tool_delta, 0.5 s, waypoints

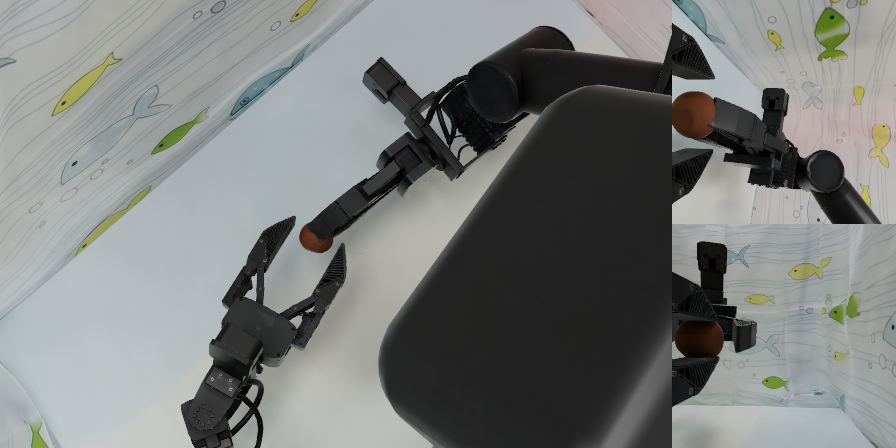R -19 926 134, -78 -5 -62, -4 100 -4, 31. L -24 925 126, 48 24 85, 87 0 -49, 63. Camera 1111, 0 99 15, 100 0 0

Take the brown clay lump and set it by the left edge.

R500500500500500500493 L500499501500500500476
